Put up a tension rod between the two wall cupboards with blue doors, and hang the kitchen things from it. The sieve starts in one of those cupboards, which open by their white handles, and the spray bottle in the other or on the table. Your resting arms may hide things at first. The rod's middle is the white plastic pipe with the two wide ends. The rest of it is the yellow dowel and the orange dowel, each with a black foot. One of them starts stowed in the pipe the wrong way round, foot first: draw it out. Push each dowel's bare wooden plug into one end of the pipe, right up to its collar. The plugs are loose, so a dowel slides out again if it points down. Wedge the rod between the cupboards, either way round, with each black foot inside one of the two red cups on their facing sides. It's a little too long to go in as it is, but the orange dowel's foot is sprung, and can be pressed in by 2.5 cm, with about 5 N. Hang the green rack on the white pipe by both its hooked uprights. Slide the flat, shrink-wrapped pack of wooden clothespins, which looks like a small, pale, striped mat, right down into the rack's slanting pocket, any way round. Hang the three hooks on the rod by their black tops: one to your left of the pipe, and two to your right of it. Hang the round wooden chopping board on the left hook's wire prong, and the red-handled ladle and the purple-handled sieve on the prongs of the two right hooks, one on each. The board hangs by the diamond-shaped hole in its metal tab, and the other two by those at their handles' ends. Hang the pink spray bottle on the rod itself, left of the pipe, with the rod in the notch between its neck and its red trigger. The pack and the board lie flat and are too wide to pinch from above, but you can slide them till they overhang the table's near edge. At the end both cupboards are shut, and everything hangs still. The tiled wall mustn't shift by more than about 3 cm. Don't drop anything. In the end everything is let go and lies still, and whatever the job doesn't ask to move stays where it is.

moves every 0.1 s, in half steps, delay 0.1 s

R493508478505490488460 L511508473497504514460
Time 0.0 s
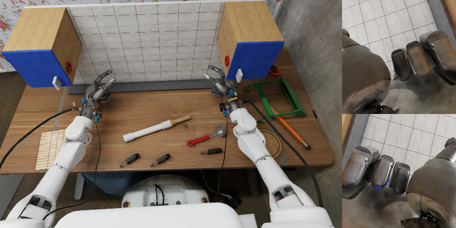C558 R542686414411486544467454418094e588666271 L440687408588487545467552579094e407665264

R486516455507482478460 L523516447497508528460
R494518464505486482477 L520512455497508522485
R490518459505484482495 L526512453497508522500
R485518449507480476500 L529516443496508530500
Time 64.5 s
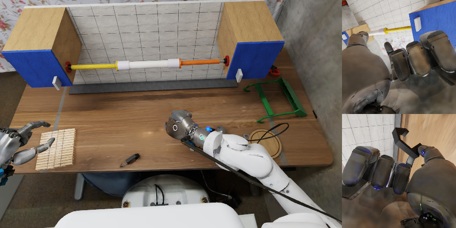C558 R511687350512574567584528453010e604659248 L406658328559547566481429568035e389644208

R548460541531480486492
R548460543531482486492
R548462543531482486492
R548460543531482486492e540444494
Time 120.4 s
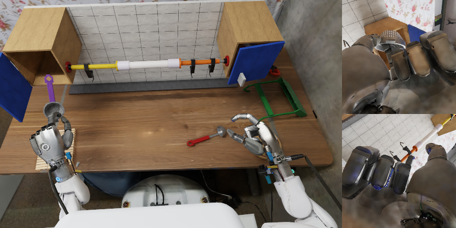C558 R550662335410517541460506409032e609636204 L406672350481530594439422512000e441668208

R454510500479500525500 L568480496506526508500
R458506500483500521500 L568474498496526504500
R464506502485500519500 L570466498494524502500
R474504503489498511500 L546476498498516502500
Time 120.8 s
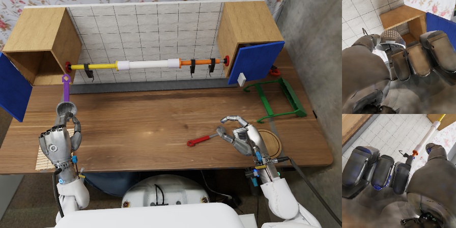C558 R543664335409508540459487410032e608637204 L419667350496529596445419522000e436667205

R474504503489498513500 L550482499496518502500
R470504506485500517500e488516499 L562484499492524504500
R464506504485500519500e486518497 L568478498492526504500
R464502506485502521500 L568484498490526505500
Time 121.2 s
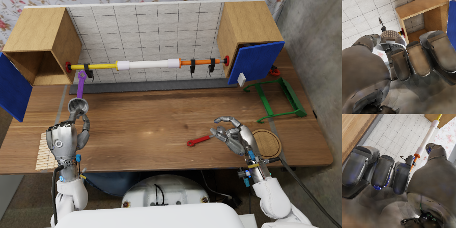C558 R539665336408502539461476411032e607639204 L428665350508533594450420532000e432665202

R461506510483502523500 L574488496490526507500
R466504508485500519500 L564488495492524506500
R464502508485500519500 L564492497490524507500
R461504512483500523500 L570498498488526509500
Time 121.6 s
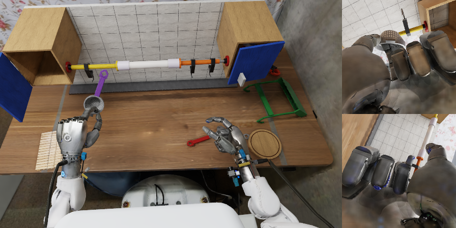C558 R532666338409492541466459416032e604643205 L443663349523542588462421548000e426663201

R465502510485500519500 L558496497490522507500
R465502512485500517500 L558498497489522509500
R461502516483502523500 L568502500487526511500
R467502512487502519500 L556498499490520507500
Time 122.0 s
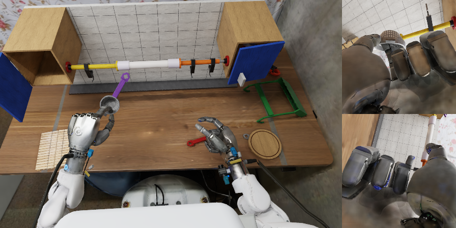C558 R525668341411484543473444422032e602647207 L456664349534552578476425561000e419662202

R465502514485500519500 L556502499489520509500
R463504520481500523500 L568512500487524513500
R467500516487500517500 L556506499491520512500
R467500518487502517500 L554510499489520509500
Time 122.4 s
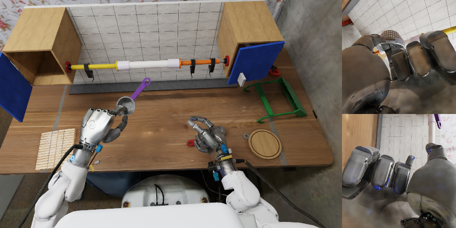C558 R518668343414477546481432429032e598653209 L467666349540561568490429570000e414663208

R463504524483502521500 L562522499485522513500
R465500520487500519500 L554518501489520511500
R469498522489500517500 L552516499491518510500
R471504523487502515500 L548524500489516511500
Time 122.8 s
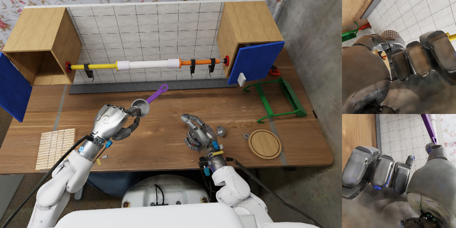C558 R513669347418471549489424436032e593658212 L476669349543569558504435576000e410664214

R473504521487500513500 L544522500489516511500
R477504517489500511500 L536516500494514508500
R487502511496500506500 L520510501496508504500
R486504509494500508500 L508506500
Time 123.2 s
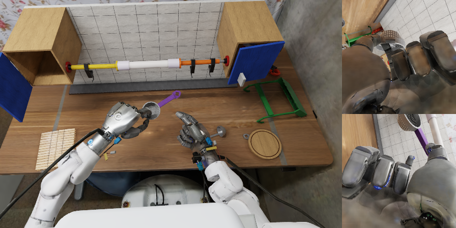C558 R508669351421467552496418442032e589662215 L484673348544576549516440579000e407665221

R483506511491500510500
R483504511494500508500
R485504511494500506500
R487506511494502508500
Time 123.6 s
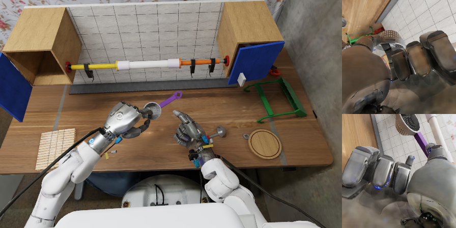C558 R505670353423465554502415447032e586664217 L484673348544576548516441579000e407665221

R487504511494502508500
R488506509494500506500
R490502507496500504500
R496502504
